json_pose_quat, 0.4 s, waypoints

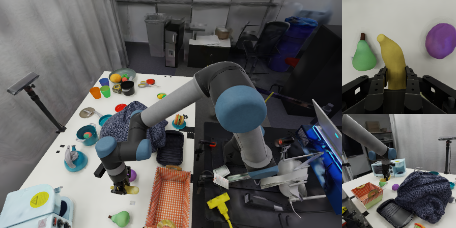R 559 279 115, -11 17 -98, -15 -98 -15, 27. Camera 316 527 910, 8 -68 -73, -99 -12 0
{"arm": {"position": [0.559, 0.279, 0.115], "rotation": [0.080, -0.992, 0.071, 0.061], "gripper": 0.027}}

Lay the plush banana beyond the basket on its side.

{"arm": {"position": [0.574, 0.284, 0.034], "rotation": [0.072, -0.988, 0.125, 0.060], "gripper": 0.000}}
